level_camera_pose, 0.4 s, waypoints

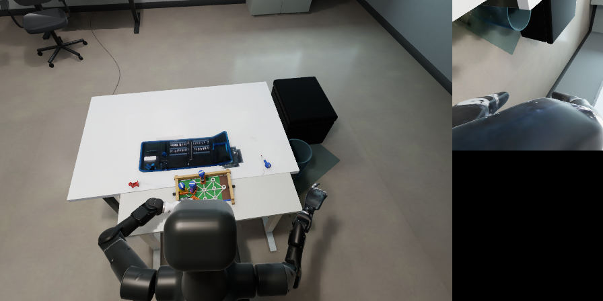R 485 1109 529, 37 59 72, 12 -80 59, 48, tips -34 81 169, -36 148 180, -33 94 115, -52 94 112, -70 99 108. L -153 1197 500, 48 50 72, 83 0 -56, 59, tips 3 81 166, 5 158 179, 14 99 111, 32 102 111, 50 107 111. Camera 1237, 1 82 57, 100 -2 0
R621777382537559572512420559048t500500500i500500500m500500500r500500500l500500500 L462799375548550572583500444059t500500500i500500500m500500500r500500500l500500500

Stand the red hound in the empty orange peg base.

R622777382537559572512420559052t500501500i500498500 L443787371523539589596507472064
